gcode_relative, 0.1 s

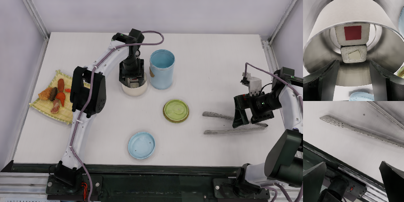R 215 -314 130, 17 40 -90, 36 -88 -32, 87. L 429 109 50, 12 -6 -99, 4 -100 7, 48. Camera -175 13 945, 50 2 -87, 2 -100 0

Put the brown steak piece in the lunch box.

T2 G91 G1 X-1.0 Y6.7 Z12.4 A-0.1 B-0.9 C0.0 S47.7
